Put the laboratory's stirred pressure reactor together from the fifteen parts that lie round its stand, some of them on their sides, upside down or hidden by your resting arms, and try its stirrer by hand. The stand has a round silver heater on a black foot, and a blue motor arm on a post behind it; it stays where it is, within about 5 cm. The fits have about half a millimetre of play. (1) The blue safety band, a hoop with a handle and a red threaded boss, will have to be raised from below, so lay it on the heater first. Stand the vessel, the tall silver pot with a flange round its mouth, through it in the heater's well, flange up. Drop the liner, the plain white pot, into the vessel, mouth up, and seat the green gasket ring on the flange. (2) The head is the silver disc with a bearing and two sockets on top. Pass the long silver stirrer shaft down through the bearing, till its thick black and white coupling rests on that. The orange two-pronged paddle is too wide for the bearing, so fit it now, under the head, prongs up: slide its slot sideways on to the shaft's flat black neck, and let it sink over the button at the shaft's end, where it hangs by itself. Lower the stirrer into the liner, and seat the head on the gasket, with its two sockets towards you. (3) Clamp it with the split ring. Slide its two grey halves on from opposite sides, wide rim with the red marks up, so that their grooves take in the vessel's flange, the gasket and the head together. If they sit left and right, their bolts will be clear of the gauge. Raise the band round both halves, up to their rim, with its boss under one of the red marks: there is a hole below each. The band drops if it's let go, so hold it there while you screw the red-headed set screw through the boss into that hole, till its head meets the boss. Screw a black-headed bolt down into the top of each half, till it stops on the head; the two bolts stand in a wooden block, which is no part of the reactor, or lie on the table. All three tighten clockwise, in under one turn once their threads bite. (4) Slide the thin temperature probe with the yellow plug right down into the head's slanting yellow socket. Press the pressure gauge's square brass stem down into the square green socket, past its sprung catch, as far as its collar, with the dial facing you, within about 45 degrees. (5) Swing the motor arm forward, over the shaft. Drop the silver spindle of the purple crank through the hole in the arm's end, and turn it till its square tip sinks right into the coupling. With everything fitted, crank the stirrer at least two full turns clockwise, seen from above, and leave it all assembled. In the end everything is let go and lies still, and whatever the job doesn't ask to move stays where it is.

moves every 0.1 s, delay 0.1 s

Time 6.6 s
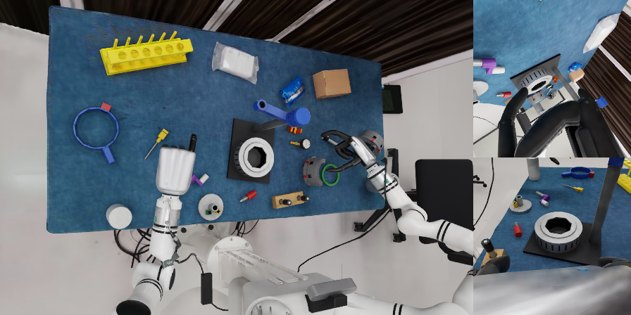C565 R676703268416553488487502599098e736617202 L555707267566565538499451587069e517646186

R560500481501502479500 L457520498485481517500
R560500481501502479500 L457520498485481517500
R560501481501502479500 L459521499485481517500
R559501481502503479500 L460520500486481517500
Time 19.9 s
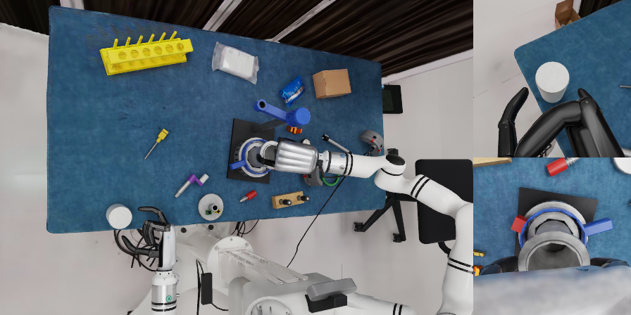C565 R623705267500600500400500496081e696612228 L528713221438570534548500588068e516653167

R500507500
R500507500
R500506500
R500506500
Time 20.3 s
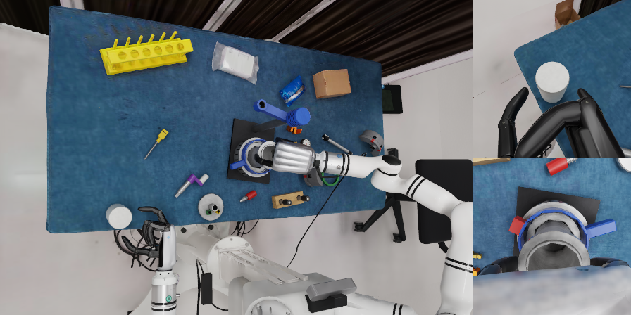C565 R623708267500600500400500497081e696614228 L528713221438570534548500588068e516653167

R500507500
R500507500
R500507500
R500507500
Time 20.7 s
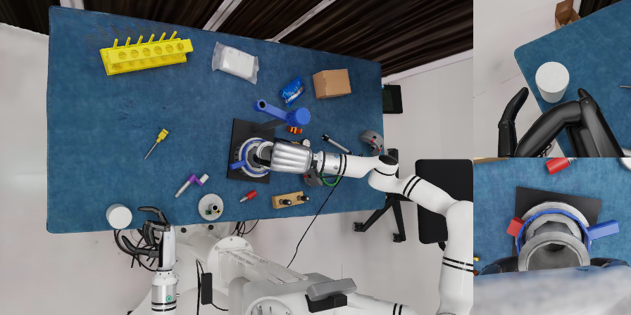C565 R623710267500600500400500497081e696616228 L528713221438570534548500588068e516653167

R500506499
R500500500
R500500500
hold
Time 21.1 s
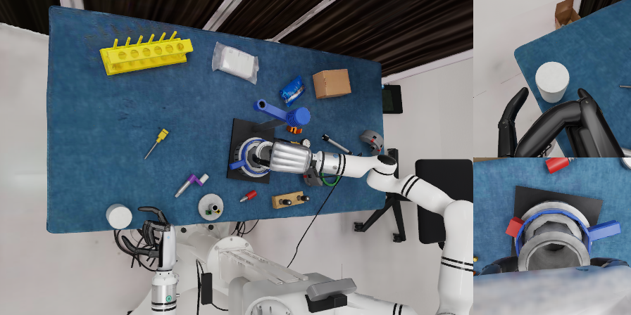C565 R623711267500600500400500496081e696617228 L528713221438570534548500588068e516653167

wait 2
R500500499
R500499498501500500490
R501498497
R501497497
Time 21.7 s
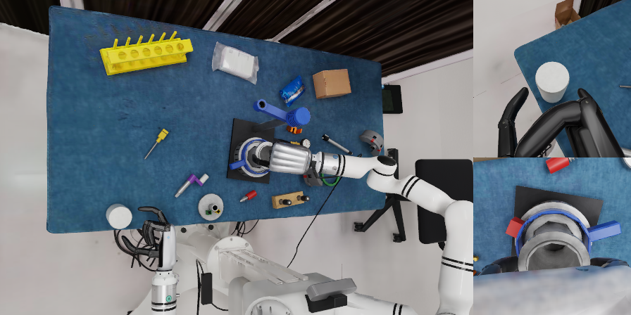C565 R623710267500600501400500496081e696617228 L528713221438570534548500588068e516653167

R501502498
R500506498
R500507499
R500504499
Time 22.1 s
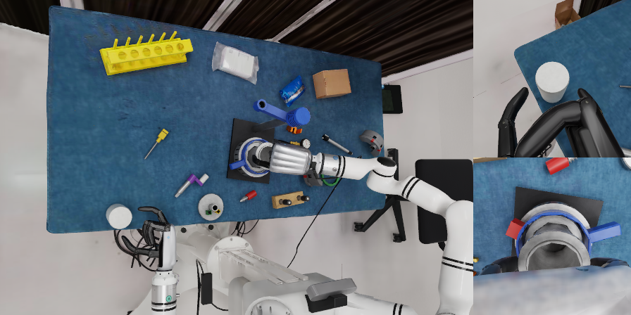C565 R623711266500600501400500497081e696617228 L528713221438570534548500588068e516653167

hold
hold
hold
L494506503
L490510505
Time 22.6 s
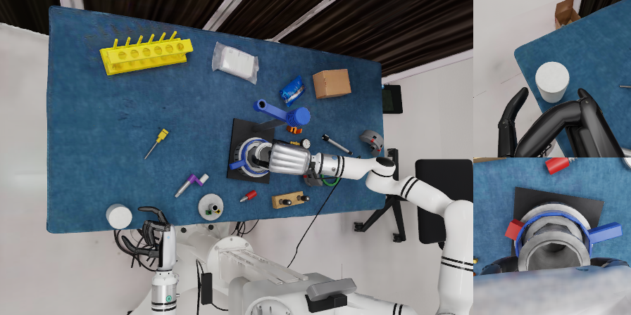C565 R623712266500600501400500497081e696618228 L527714221438571534549500587068e516654167

L490511505
L496506504
L496505503
L496506504
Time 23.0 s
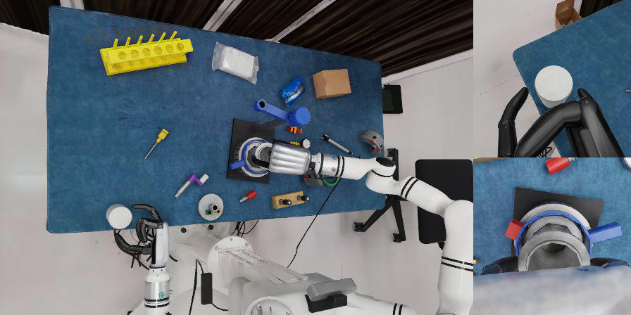C565 R623712266500600501400500497081e696618228 L524717223438571534548500588068e517654167

L496506504
L497505503
L496505503
L496505503
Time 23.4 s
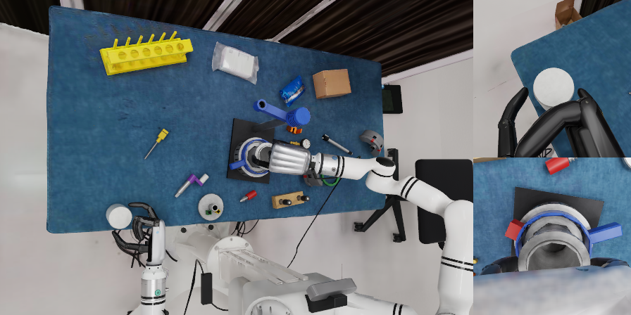C565 R623712266500600501400500497081e696618228 L522719224438570534548500588068e517655167

L497504503
L498503502
L499502502
L500501501
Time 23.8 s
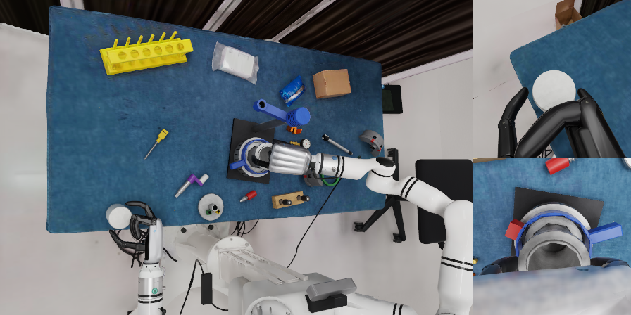C565 R623712266500600501400500497081e696618228 L521720224438570534548500588069e517655167

hold
hold
L501500501500500499460
L501500501500500500460
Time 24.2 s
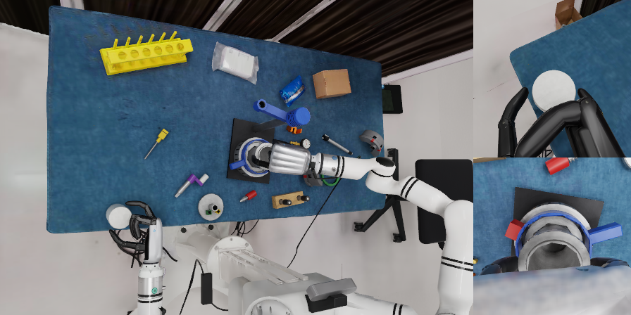C565 R623712266500600501400500497081e696618228 L521720224438571534548500588055e517655167

L500500500500500500460
L500500500500500500460
L500500500500500500460
L500492500
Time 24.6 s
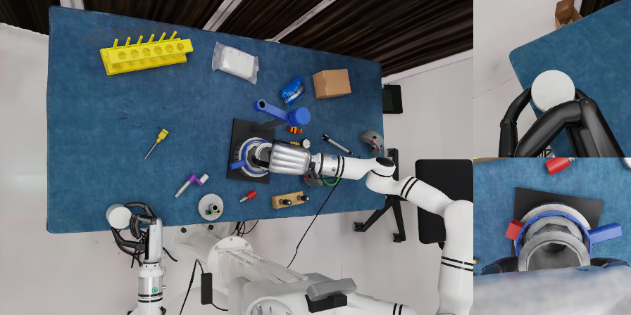C565 R623712266500600501400500497081e696618228 L521720225438571534548500588055e517654168

L500484500
L499475501
L499471500
L499481500
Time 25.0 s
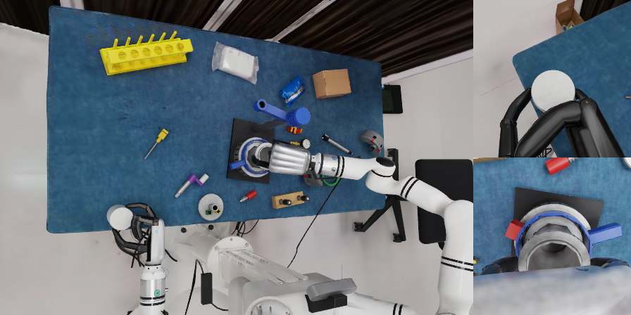C565 R623712266500600501400500496081e696618228 L521712224438571534548501588055e515650169

L499493500
hold
hold
hold
R500500500501500500517
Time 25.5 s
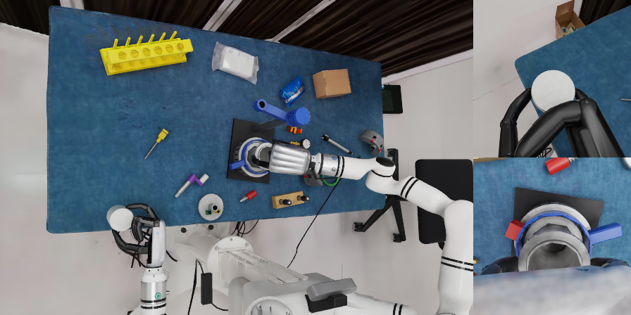C565 R623712266500600501400500496081e696618228 L521711224438571534548500588055e513648169

R500500500501500500517
R500499500500500500514
R501499502500500500505
R501499503
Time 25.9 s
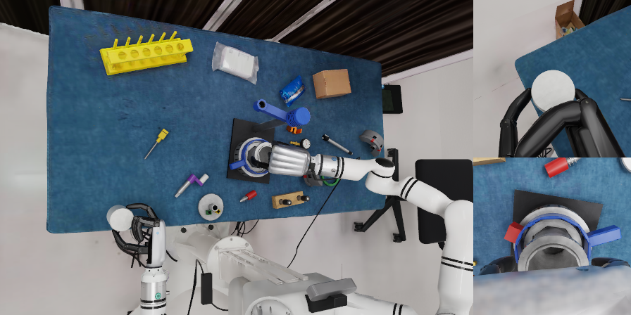C565 R623712266500600501400500496086e697618228 L521710224438571534548500588055e513648169

hold
hold
hold
hold
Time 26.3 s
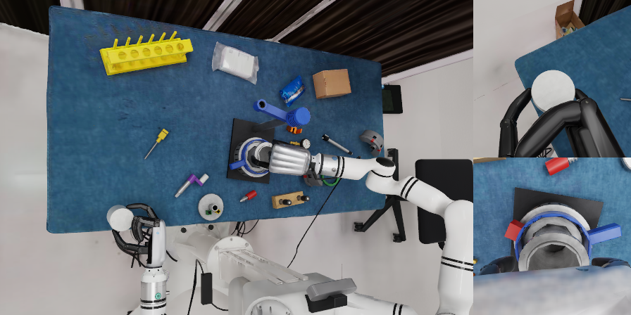C565 R623712266500600501400500496087e697617228 L521710224438571534548500588055e513648169

R500493500
R500486500
R500480498502500501500
R501478497504500501500
R502482490508499503500
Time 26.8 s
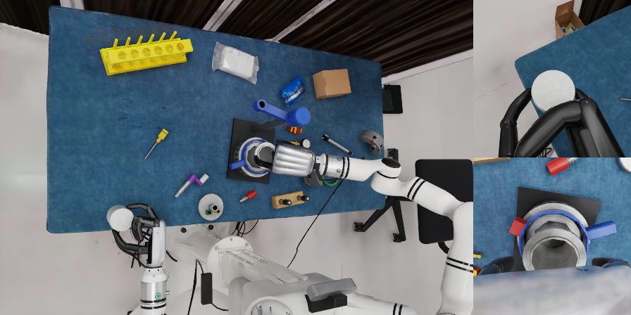C565 R623705265500600505400500495087e701614227 L521710224438571534548500588055e513647169

R504487485513499504500
R506493477515499506500 L513498503496502494490
R505493475517499507500 L525497505492504488490
R506494472519499508500 L536494507488506483490
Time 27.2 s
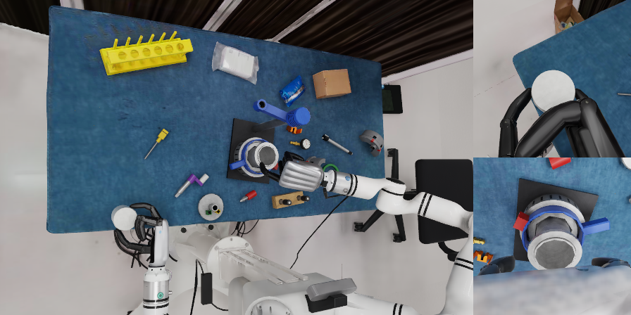C565 R626701259492595531401495490087e715618220 L526710226445578532551500586055e512643173

R506494470521498509500 L542493508485507480490
R507494468522498510500 L546492510484508478490
R506493467524498510500 L546492510484509478490
R506493467524497510500 L546492510484509479490
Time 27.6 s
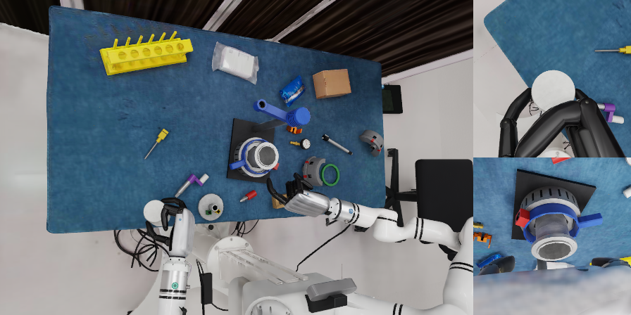C565 R629697247479575563402488482087e729635208 L546707229479596517560499580055e511628185

R507494467524497510500 L545492510484509479490
R508494469526497509500 L546492510484509479490
R507495469525497509500 L545492511485509480490
R507494470525497509500 L547492511485509479490
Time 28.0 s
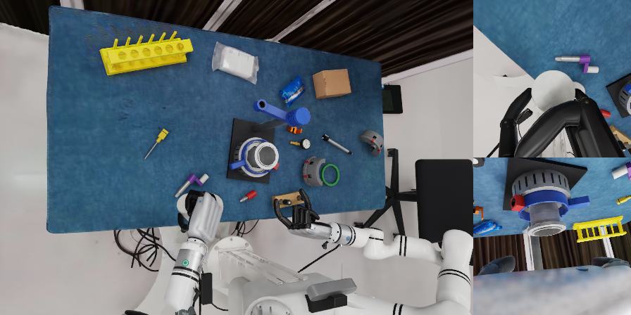C565 R632694234467543584406485471087e731650197 L566704233514599493568495574055e517612197

R507494471525497508500 L546492512486510480490
R506495474522497508500 L547493512486510480490
R505495477520498507500 L547493511486510479490
R504496482516498506500 L548494510486510478490
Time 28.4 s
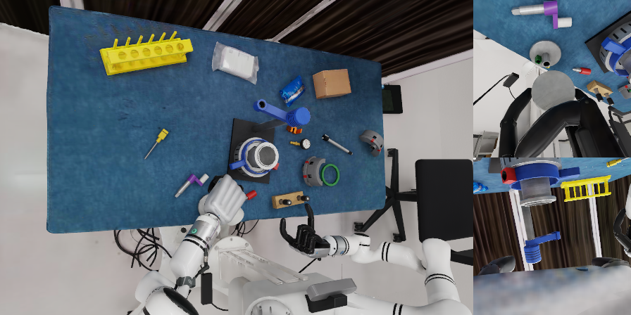C565 R635691224461508592409486462087e728660190 L585701238544584469573487567055e524607205

R503497485512498505500 L549495510486510479490
R502498491508499503500 L549495509487509479490
R501499495505500502500 L549494509487509478490
R501499498 L545496507487508480490
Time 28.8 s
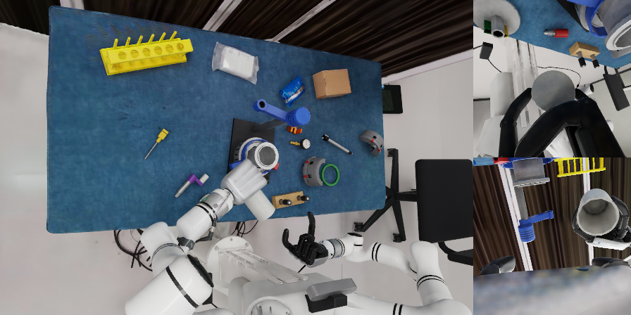C565 R636691219459494591410487458087e724665188 L604698242563557447574477563055e531615214

Re498499507 L541496506489508482490
Re498497508 L533497504491506485490
L527498503494504488490
L518499501496503492490
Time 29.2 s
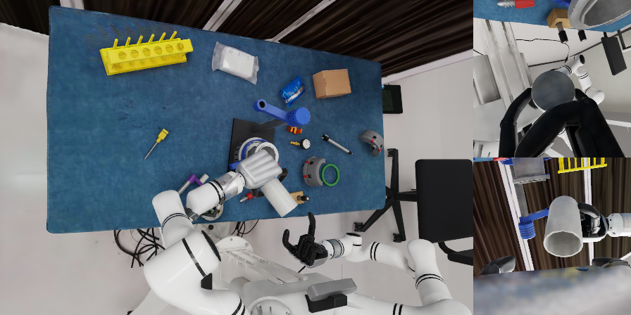C565 R636691219459493591410487458087e723665189 L617697245568535436573469561055e538627219

L512499501498502495490
L506499501
L503499500
hold
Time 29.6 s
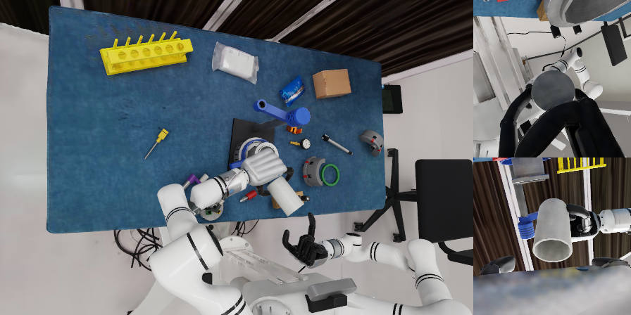C565 R636690219459493591410487458087e723665190 L620697245568531434573467560055e541631219

hold
hold
R497501508502497499486
R494501514504495499486
R494500515505496499493
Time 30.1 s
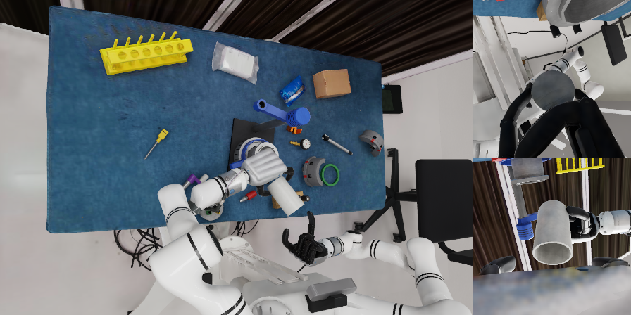C565 R635691222456491589411489455079e721665192 L620697245568531434573467560055e541631220

R494499511
R494499510
R495498508
R496498507
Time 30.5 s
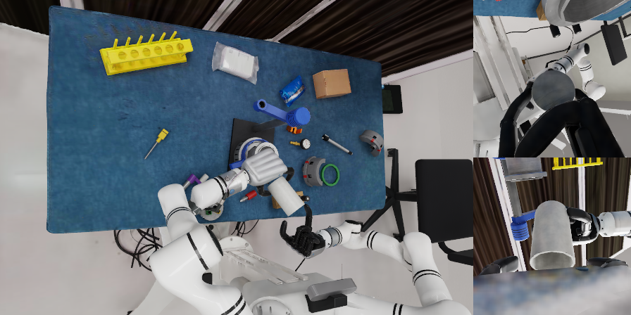C565 R633691226454490588412490453079e718665195 L620697245568531434573467560055e541631220

R496499507
R496499507
R496499507
R497500504
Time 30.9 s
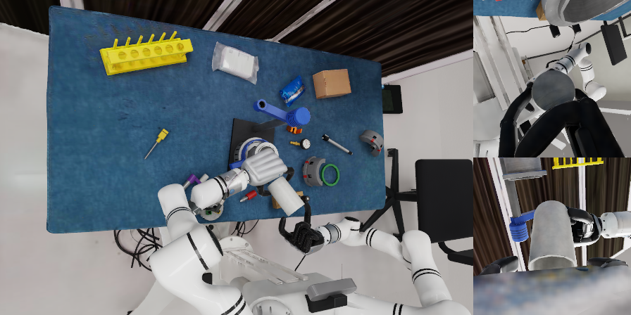C565 R632690228454490588412490453079e717665197 L620697245568531434573467560055e541631220

R498500502
hold
hold
hold
R499499500499500501460
